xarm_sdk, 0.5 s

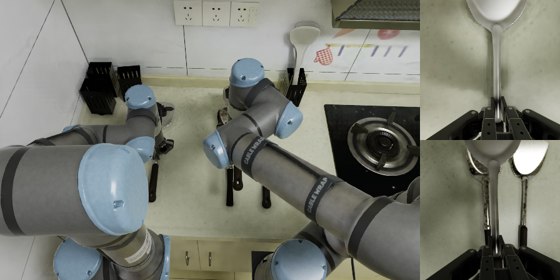R 362 -120 143, 0 0 -100, 0 -100 0, 14. L 373 143 32, 1 0 -100, 2 -100 0, 14. Camera -157 -55 994, 53 2 -85, 4 -100 0
right.set_servo_cartesian([361.6, -120.2, 142.9, 179.8, 0.0, 0.0])
right.set_gripper_position(138)
left.set_servo_cartesian([372.8, 142.8, 32.2, -179.9, -0.4, 1.1])
left.set_gripper_position(133)

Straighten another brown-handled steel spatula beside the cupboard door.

right.set_servo_cartesian([361.7, -120.0, 143.1, 179.9, -0.1, 0.0])
right.set_gripper_position(2)
left.set_servo_cartesian([376.9, 139.6, 19.9, -179.9, -0.1, -0.4])
left.set_gripper_position(374)
